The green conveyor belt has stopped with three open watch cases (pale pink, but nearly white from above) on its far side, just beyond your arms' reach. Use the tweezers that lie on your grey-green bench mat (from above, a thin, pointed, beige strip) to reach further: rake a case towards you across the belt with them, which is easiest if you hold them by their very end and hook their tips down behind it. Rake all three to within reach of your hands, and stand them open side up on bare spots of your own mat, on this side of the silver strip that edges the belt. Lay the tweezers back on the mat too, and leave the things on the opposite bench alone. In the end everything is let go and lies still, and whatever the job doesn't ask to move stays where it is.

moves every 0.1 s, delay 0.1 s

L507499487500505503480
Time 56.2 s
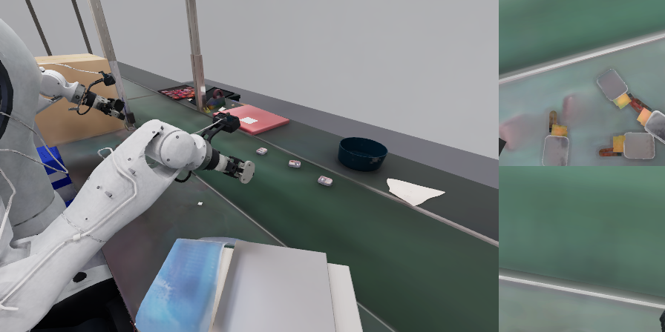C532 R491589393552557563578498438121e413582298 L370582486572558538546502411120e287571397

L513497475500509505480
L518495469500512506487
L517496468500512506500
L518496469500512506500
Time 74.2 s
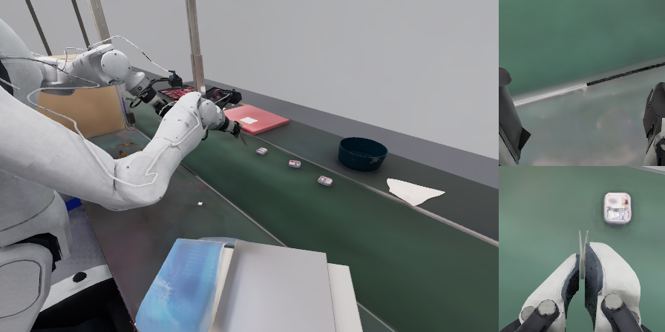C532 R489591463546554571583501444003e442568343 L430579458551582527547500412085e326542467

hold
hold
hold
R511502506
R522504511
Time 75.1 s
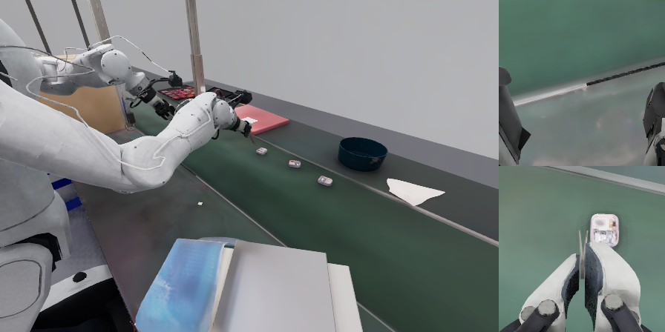C532 R500593469546554571583501445003e444561351 L430579458551582527547500412085e326542467

R527506513499501501497
R525507512
R516508507
R508510503
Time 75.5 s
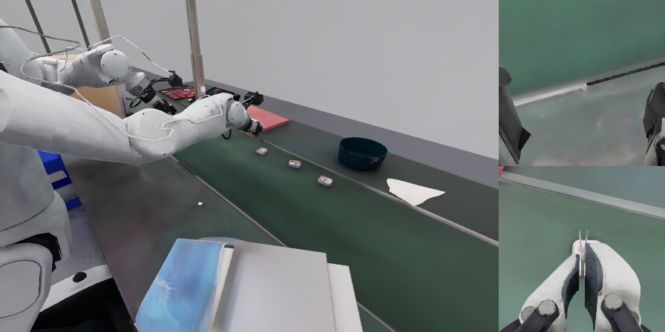C532 R510595474546554570583501444003e445551361 L430579458551582527547500412085e326542467

R502513501
R500513500
R494507492499501501497
R489501485497501502497
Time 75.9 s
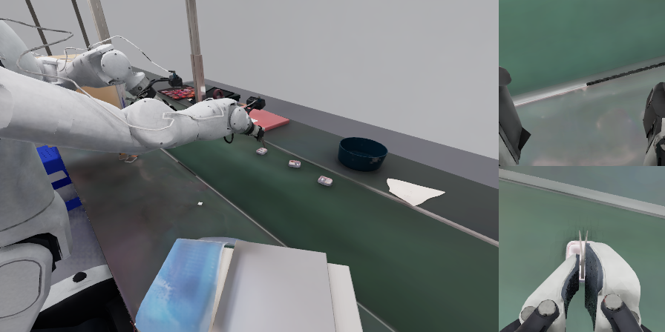C532 R511600474547555569583501443003e444548363 L430579458551582527547500412085e326542467

R486499482498502504497
R486500481499504505497
R486500481499505505497
R486500481499505505497
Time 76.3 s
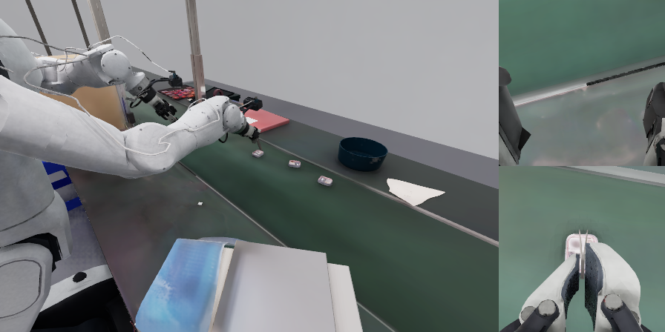C532 R506599467547560565580504439003e445557355 L430579458551582527547500412085e326542467

R485499482499505504497
R485500482499505504497
R484500483499506505497
R484500483499506505497e491513491
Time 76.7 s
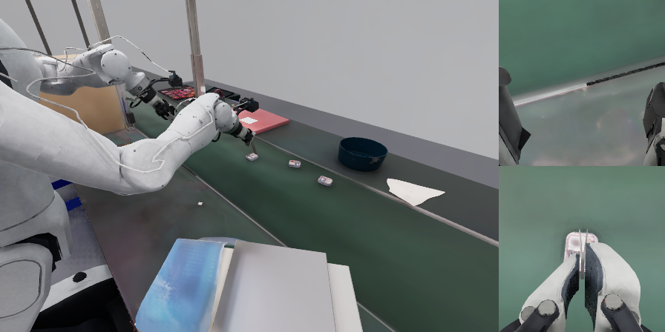C532 R500599459548564560574507433003e443563349 L430579458551582527547500412085e326542467

R483499484499505505497e490512492
R482500484499506505497
R480500484500506504497
R480501483501506503497
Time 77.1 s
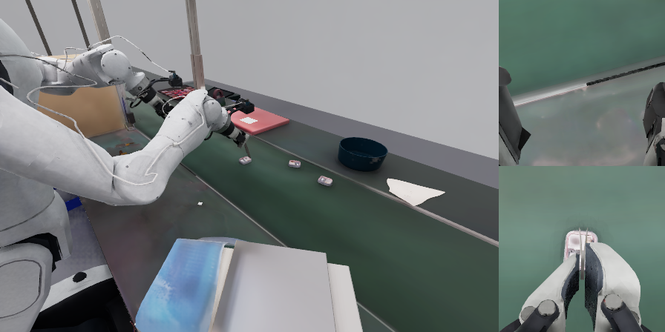C532 R494598452549568554567511426003e440568345 L430579458551582527547500412085e326542467

R479502483501504502497
R478503484501503501497
R478502484
R477502485500501501497
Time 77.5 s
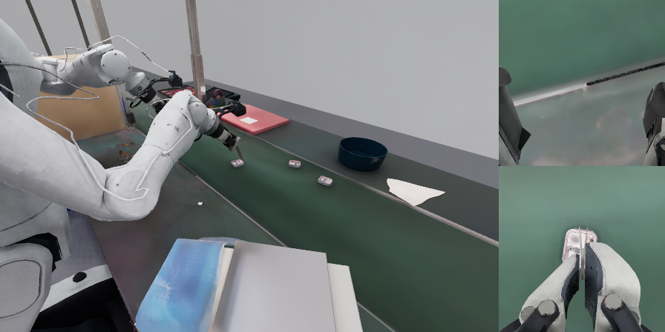C532 R486598446551569552561513422003e437572340 L430579458551582527547500412085e326542467

R494488492500500500497e492505498
R510473500500499498497e500497508
R526478502501499497497
R534490502501498495497
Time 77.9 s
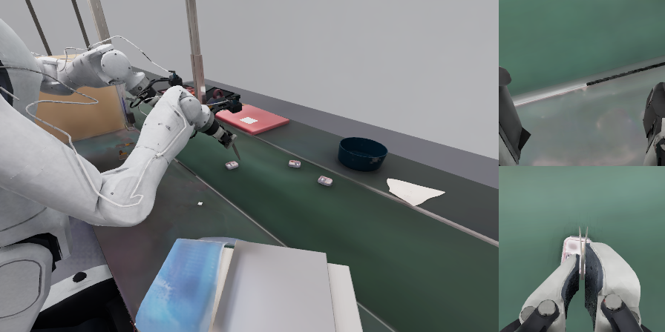C532 R485592443552568552562512423003e436573338 L430579458551582527547500412085e326542467

R539499499501499495497
R538499499501499495497
R536499499500498495497
R535499500500498495497
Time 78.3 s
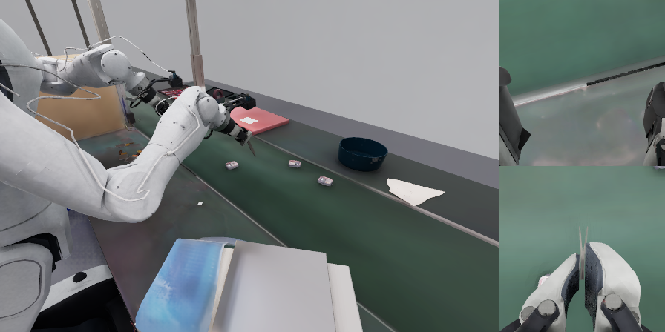C532 R499591444555563555566508425003e440571339 L430579458551582527547500412085e326542467

R531499500500499495497
R527499499500499496497
R522499499501499497497
R520499499
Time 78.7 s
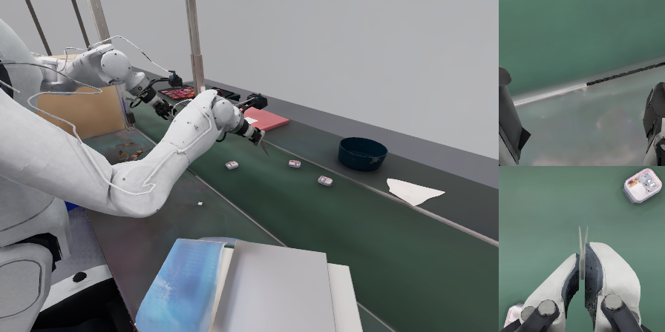C532 R511590444557560557568504427003e444568339 L430579458551582527547500412085e326542467

R512500499500500499497
R510499499500500498497
R511500500
R509500500
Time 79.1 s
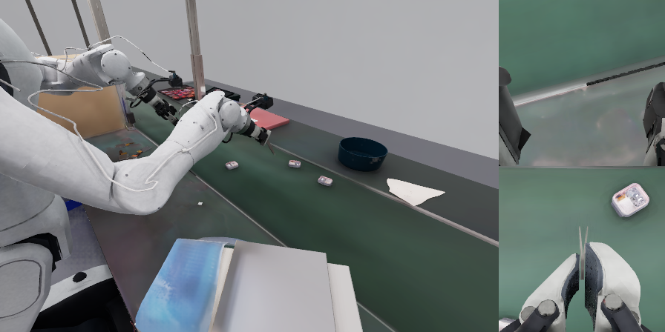C532 R516590444558558557569503427003e445567340 L430579458551582527547500412085e326542467

R508499500500500499497
R507499500
R507500499500499499497
R508500499
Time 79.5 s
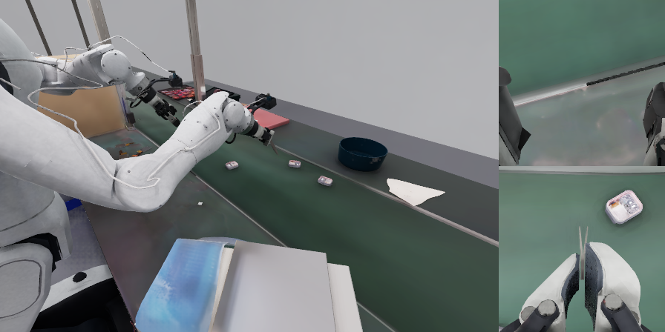C532 R518590445559557557569502428003e446566340 L430579458551582527547500412085e326542467

R509500499501500499497
R507499500
R503500500
hold
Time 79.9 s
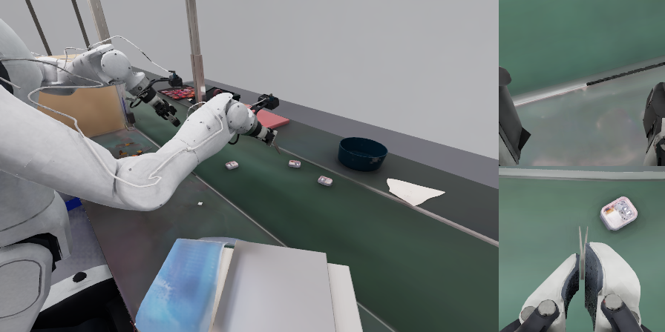C532 R521590444559556558569501428003e447565340 L430579458551582527547500412085e326543467

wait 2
R510502503496493496497 L511508497
R519504507492487493497 L522515495
R526505506490486492497 L526519493500499501500
R526505507490486492497 L526518494499498502500
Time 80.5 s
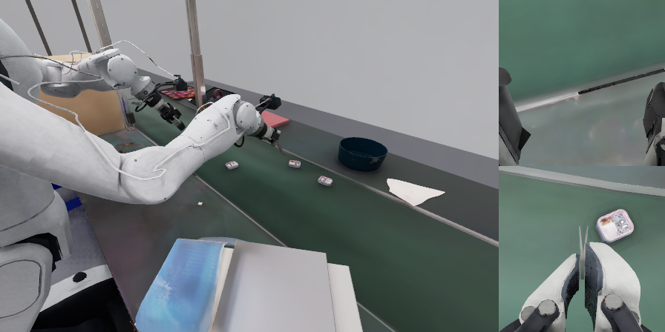C532 R525592447555557561578492438003e450561342 L436583456550582527547500412085e331545465

R526505506490486492497 L527518494
R526505506490486492497 L528518495500498501500
R520508504493490494497 L527519495500498502500
R513512503495494496497 L527518495
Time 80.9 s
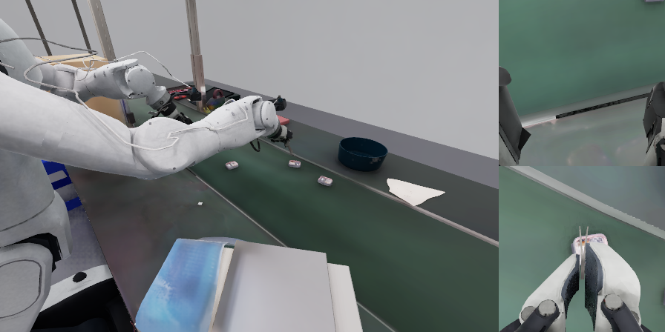C532 R535595449548559565587476458003e456550348 L447591453548584527549500413085e342548460

R506516501497497498497 L527518495499499501500e524512479
R502516500 L526519494499498502500e525512476
R498509490498499501497 L525520493498498502500
R496502481497499502497 L525519494499498502500
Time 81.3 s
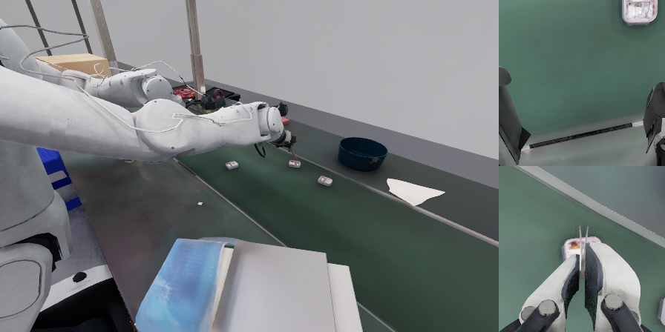C532 R537600450547560565588472462003e457546351 L458598451545585527550500413085e353551452

R497499476499502504497 L523518496
R496500476500505505497 L522515495
R495500476500507505497 L518513496499499501500
R494500477500507505497 L517511497e517502479
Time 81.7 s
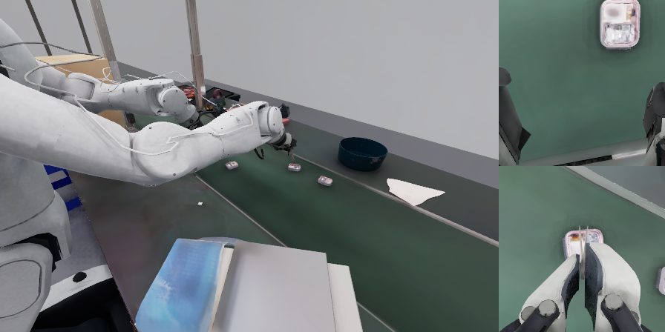C532 R536599441546564561588477459003e458553342 L467605449544586527551501414085e362552444

R493500477501507506497 L515509498499498501500e515502480
R493500477501507506497 L512511496
R493500477500506505497 L510509498
R491500478500505504497 L509506500
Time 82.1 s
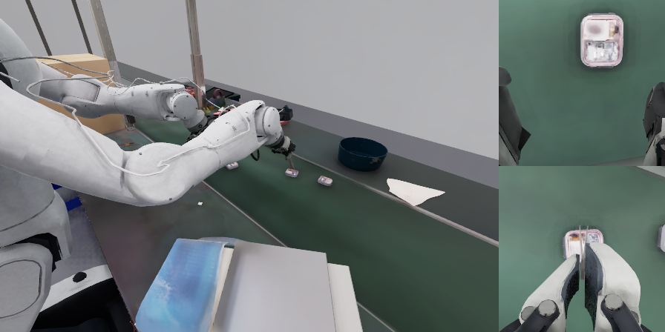C532 R533599431547568557585484450003e457558334 L473609447542587526552500415085e368552437

R490500479499503504497 L508505500
R489500479498501504497 L507504499500499501500
R499486488500504501497 L507504499
R507475497502506500497 L508503499
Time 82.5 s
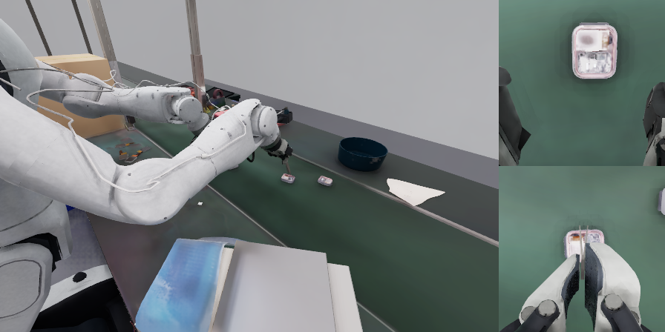C532 R530598423546571554583488446003e456561328 L476612447541587527553501415085e372550433

R506479503502504499497 L504502500
R510489501505507499497
R515497498507512499497
R516500497507514499497
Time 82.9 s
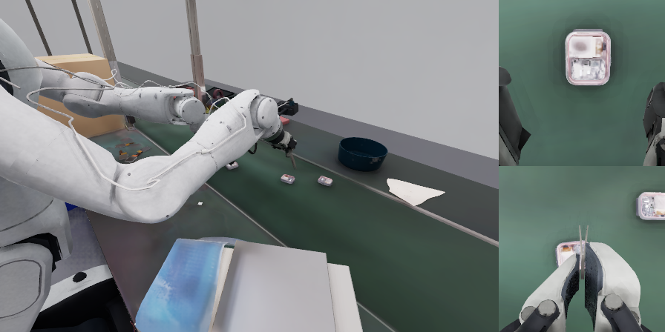C532 R535591423552567553577490437003e456561328 L478612446541587527553501415085e374549432

R513501498506512500497
R506502499504506500497
R506501499503505500497
R507501498503507500497
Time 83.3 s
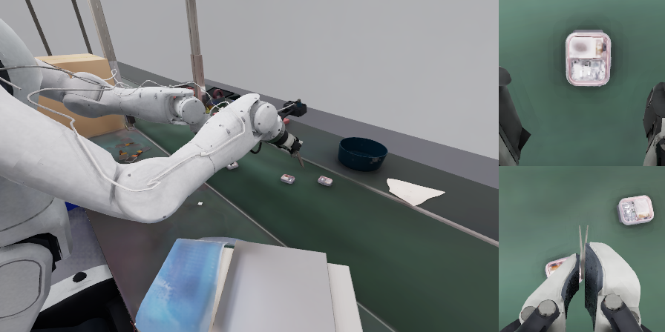C532 R540590422560563550567495426003e455562330 L478612446541587527553501415085e374549432

R506501499503505500497
R505500500503504500497
R505500499502505500497
R504500500502505499497
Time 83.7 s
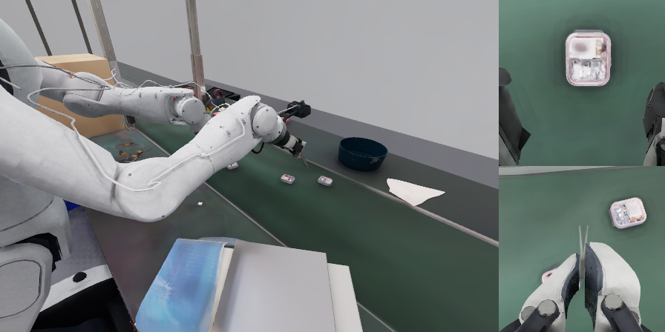C532 R542591422564561548561498421003e454562332 L478612446541587527553501415085e374549432

R505499500503505499497
R506501499503505500497
R505502499502504500497
R502501500
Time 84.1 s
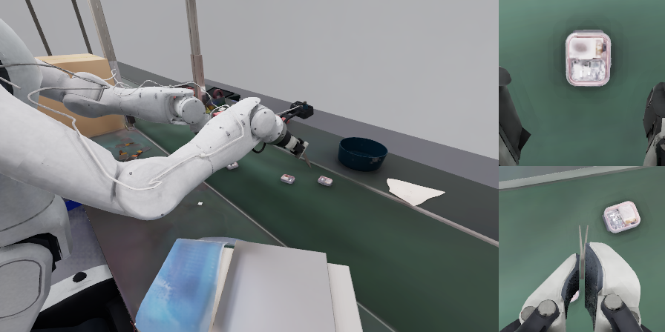C532 R544590422568558545555501417003e453563333 L478612446541587527553501415085e374549432

hold
hold
hold
R512502499497495498497 L505504502499502500487
R524505498495490497497 L510508503499504500487
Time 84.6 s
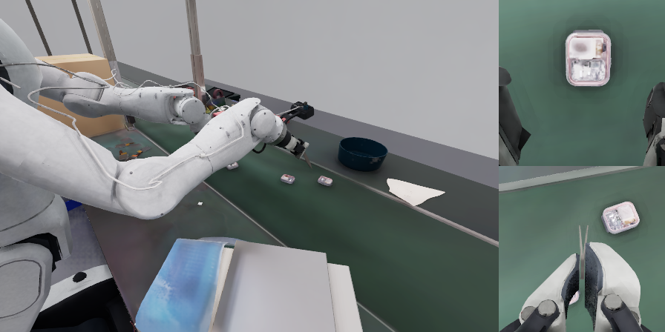C532 R545591422568558546556500417003e454562334 L478612446541587526552500415083e374549431

R530506495494489497497 L509510504500503500491
R531506495493490496497 L508510503501502500500
R529507496494491496497 L505510502
R527509496494491497497 L503509501500501501500
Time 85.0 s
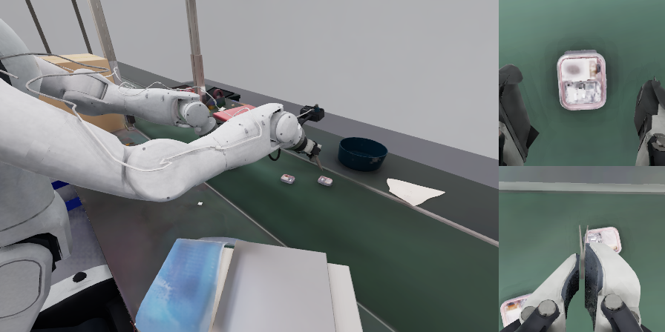C532 R556593422563558552568490428003e459554336 L482616448543587524549500413072e378546428

R517511496496494498497 L501509501
R508511498 L500508501
R501514500 L500508500
R499514500 L500507500
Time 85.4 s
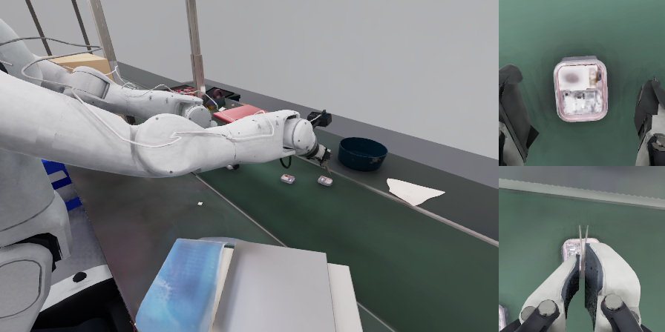C532 R562598421561559554573486433003e462547340 L483620448543587524548501412072e380544425

R494508492498499502497 L499504500500500500460
R489501485497499503497 L499502500500500500460
R487499480498500503497 L499501500500500500460
R486501480498500503497 L499501500500500500460
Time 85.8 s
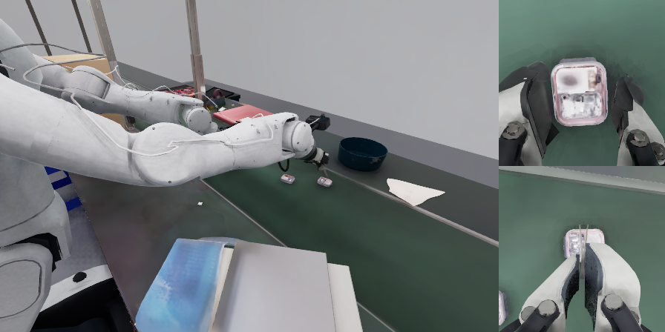C532 R559599417559562552574486434003e462550336 L483621448543587524548501412039e381544424

R486501480498500503497 L499501500500500500464
R486500480498501503497 L499501500500500501464
R486500480498501503497 L499501500500500501464
R486500481498500504497
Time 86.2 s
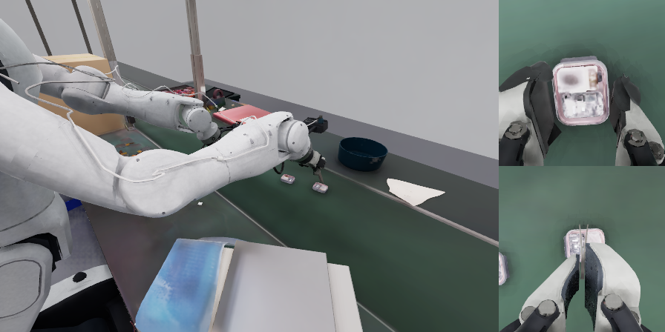C532 R554599409556566550574488434003e460557327 L483621448543587524548501412037e381544424

R486501480498500504497
R487500480498501503497
R486500480498501503497
R485500481498500504497 Le500497505
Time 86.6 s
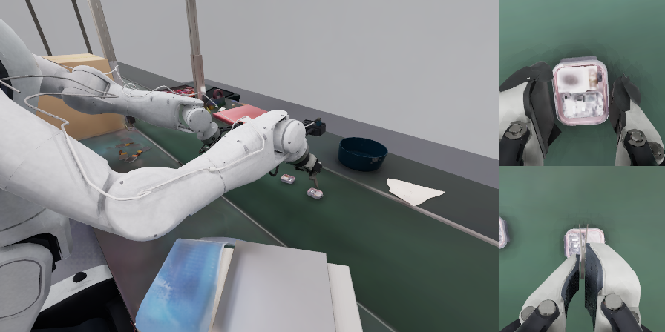C532 R549598402553570548574490433003e459560319 L483621448543587524548501412037e381543424

R491486490 Le500497505
R496471499 L500501502
R499475504
R490479504
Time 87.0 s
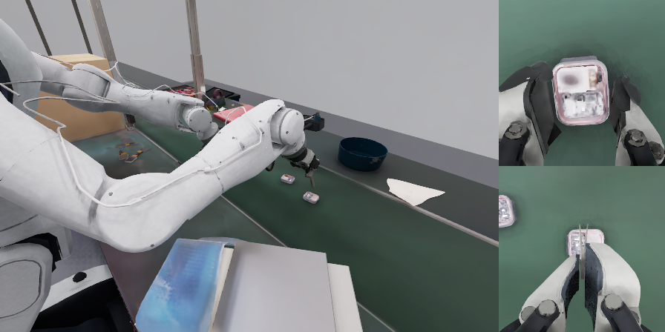C532 R545592398551572547574491433003e459560315 L483621447542587524548501412037e381542424

R478480503
R483484504
R484487503
R482487502
